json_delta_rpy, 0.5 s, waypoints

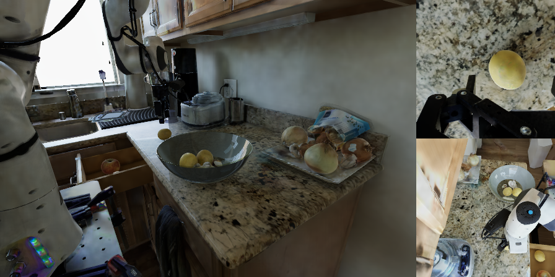R 456 387 95, 4 1 -100, -63 -78 -3, 88. Camera 112 -474 348, 52 77 -36, 82 -57 -3

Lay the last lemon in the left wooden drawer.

{"arm": {"position": {"x": -9.3, "y": 5.9, "z": 3.7}, "rotation": {"roll": 0.0, "pitch": 2.5, "yaw": 1.8}}}
